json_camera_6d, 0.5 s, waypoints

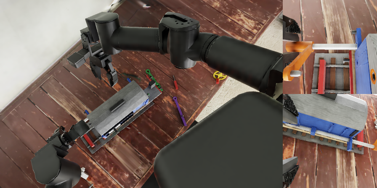R -162 -52 845, 4 71 70, -77 -43 47, 70. L -340 187 838, -21 1 98, 60 79 12, 22. Camera 953, 0 -27 -96
{"right": {"position": [-0.162, -0.052, 0.845], "rotation": [-0.634, 0.561, -0.532, -0.773, -0.427, 0.470], "gripper": 0.070}, "left": {"position": [-0.340, 0.187, 0.838], "rotation": [0.772, -0.611, 0.173, 0.598, 0.791, 0.125], "gripper": 0.022}}

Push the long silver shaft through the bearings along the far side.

{"right": {"position": [-0.162, -0.051, 0.845], "rotation": [-0.634, 0.562, -0.532, -0.773, -0.427, 0.470], "gripper": 0.070}, "left": {"position": [-0.311, 0.163, 0.845], "rotation": [0.775, -0.609, 0.168, 0.597, 0.793, 0.123], "gripper": 0.000}}
